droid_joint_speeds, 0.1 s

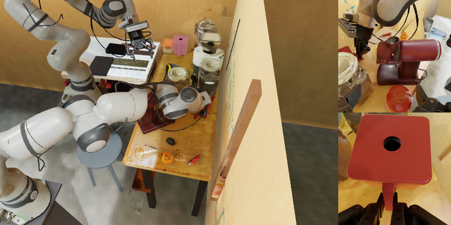R joints 38 74 9 -51 16 147 -49, 624 314 54, 13 46 -88, 96 -26 1, 17. L joints -8 -48 63 -162 -8 128 102, 315 429 288, 42 -62 -66, -83 -56 0, 88. Camera 628 -523 1080, -12 62 -78, 98 18 0

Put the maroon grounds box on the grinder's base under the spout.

[-0.38, -0.46, 0.29, -0.62, 0.02, -0.14, -0.87, 0.99, 0.00, 0.00, 0.00, 0.00, 0.00, 0.00, 0.00, 0.00]
